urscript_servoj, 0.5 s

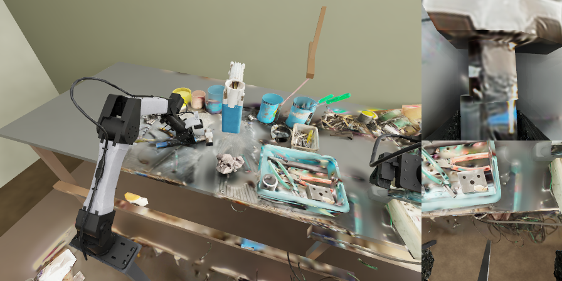R joints -14 78 98 -84 -6 -12, 278 -360 306, 45 0 -89, -2 -100 -1, 94. L joints 2 138 107 -42 27 57, 524 254 14, 27 -45 -85, -86 -52 0, 40. Camera -87 -72 666, 67 26 -69, 36 -93 0
servoj([-0.2487, 1.3611, 1.7103, -1.4593, -0.1036, -0.2126]) # right
rq_move(0) # right
servoj([0.0423, 2.4039, 1.8675, -0.7383, 0.4741, 0.9906]) # left
rq_move(146) # left

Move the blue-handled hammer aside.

servoj([0.0390, 2.3573, 1.9851, -0.9317, 0.4411, 0.9790]) # left
rq_move(255) # left
